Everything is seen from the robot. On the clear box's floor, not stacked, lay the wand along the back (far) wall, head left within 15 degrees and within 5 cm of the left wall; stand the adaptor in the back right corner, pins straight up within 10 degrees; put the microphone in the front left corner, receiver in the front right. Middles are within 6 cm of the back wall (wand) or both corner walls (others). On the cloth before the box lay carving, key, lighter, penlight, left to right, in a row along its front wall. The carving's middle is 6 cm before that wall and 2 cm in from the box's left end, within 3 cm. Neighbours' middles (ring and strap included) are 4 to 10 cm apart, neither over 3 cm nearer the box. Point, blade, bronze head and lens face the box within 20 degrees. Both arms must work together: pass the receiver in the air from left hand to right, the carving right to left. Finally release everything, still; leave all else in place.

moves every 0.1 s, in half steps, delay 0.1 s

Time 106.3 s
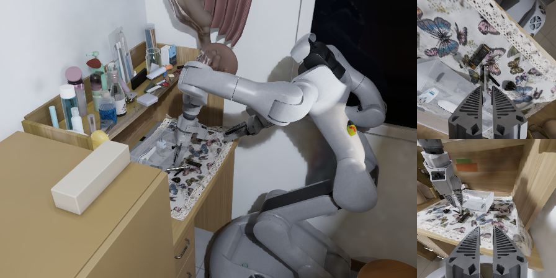C534 R520751624416553512515500599037e660691565 L462764588473596494521500402027e492622532

hold
hold
hold
L497506501
L496512500
L491522501
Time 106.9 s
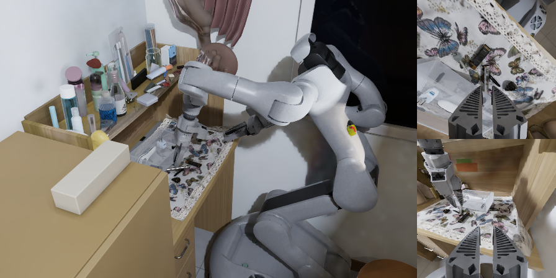C534 R520751624416553512515500599037e660691565 L462765588473596495521501402027e492623532

L488528502
L489528500
L491524501
L492516503
L494510504
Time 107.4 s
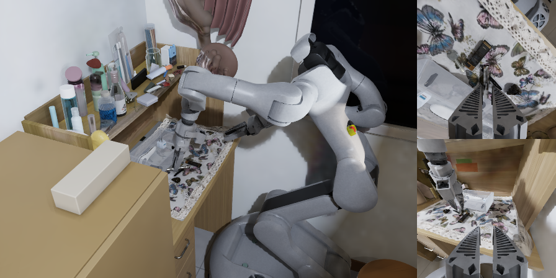C534 R520751624416553512515500599037e660691565 L460771587473596494522500402027e492627533

L495504502500502500495
L495500502500502500495
L495498502499502502491
L495498502499502502491
L494498500499502502492
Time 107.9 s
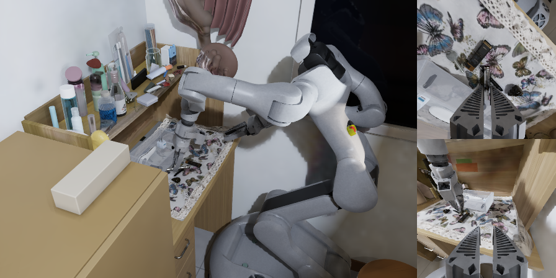C534 R520751624416553512515500599037e660691565 L460771588474596495521500402016e492628533

L496500498500500500494
L498500499500500500495
L499500502500500500495
L502492501500500500506
L506484502
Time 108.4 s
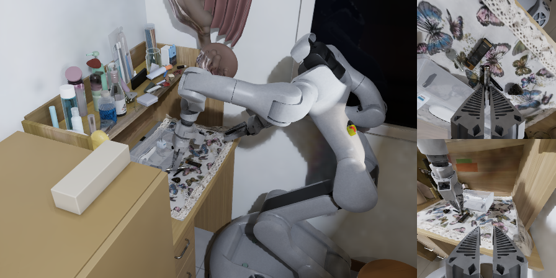C534 R520751624416553512515500599037e660691565 L460771587473596494521500402013e492627533

L509468504
L510458502
L508464501
L506472500
L504486500
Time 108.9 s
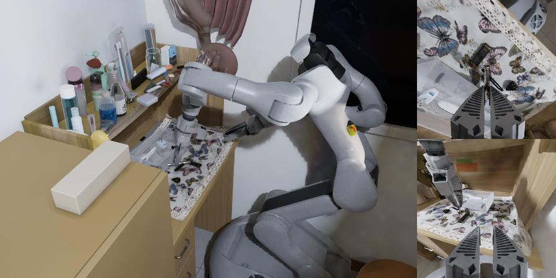C534 R520751624416553512515500599037e660691565 L461764588473596495520500402013e492623532

L503494499
L503498497
L503498497
L503498497
L503498497
hold
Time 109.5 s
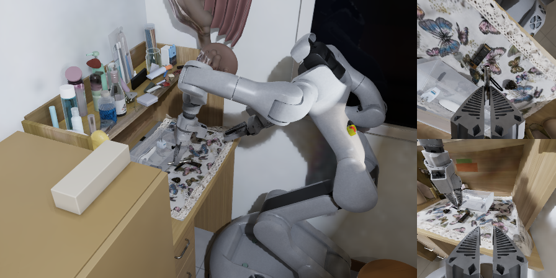C534 R520751624416553512515500599037e660691565 L462763588473596495521500402013e492621532

hold
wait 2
L507488499
L516478498
L527464503500506500500
L536458508500512500500
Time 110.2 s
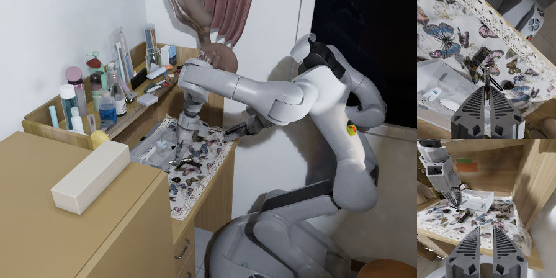C534 R520751624416553512515500599037e660691565 L465760588473596495520500402013e493619531

L540470523500522500500
L543484538500530500500
L544498551501538498500
L541506556501540498500
L539512558500540500500
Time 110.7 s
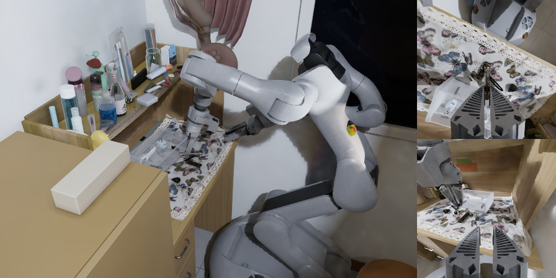C534 R520751624416553512515500599037e660691565 L475755596474597501497500400013e495614533

L541516558500542500500e506520522
L543522557502542501500e504524521
L543528548500540500500
L540528549499538502500
L533526544501534503500
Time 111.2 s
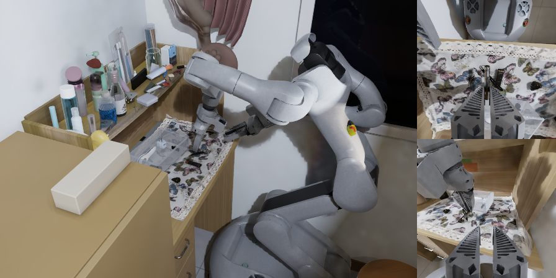C534 R520751624416553512515500599037e660691565 L485759610476596510463500407013e498618539

L526520531502526501500
L517522522500518500500
L509524519499514502500
L510522517499512502500
L507518514500510500500
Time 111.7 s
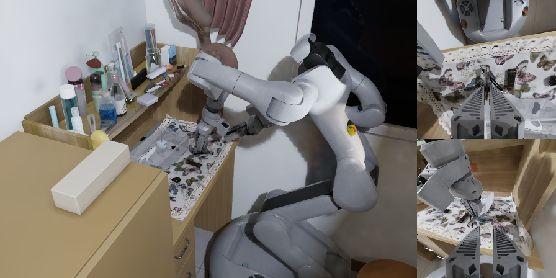C534 R520751624416553512515500599037e660691565 L490764617477596515447500415013e500621544

L502516510500508500500e497518503
L498516504
L499516502
L497514503
L497514503
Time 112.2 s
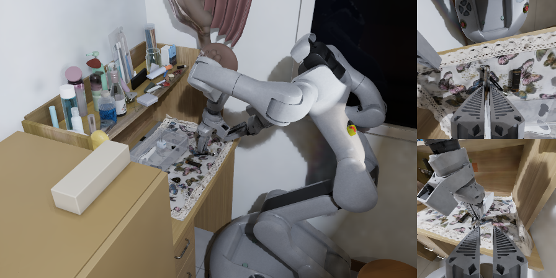C534 R520751624416553512515500599037e660691565 L491768618477596515444500417013e500624545

L498512504
L499512502
L499508502500502500514
L499504502500502500513
L499504502500502500508
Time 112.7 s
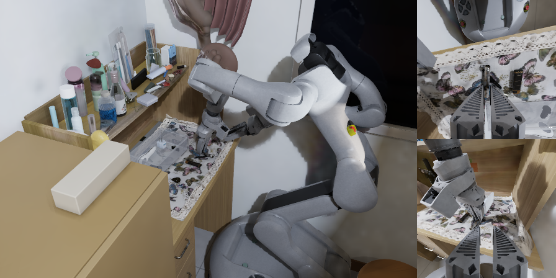C534 R520751624416553512515500599037e660691565 L490769619477596515444500417021e501626546

hold
hold
hold
hold
hold
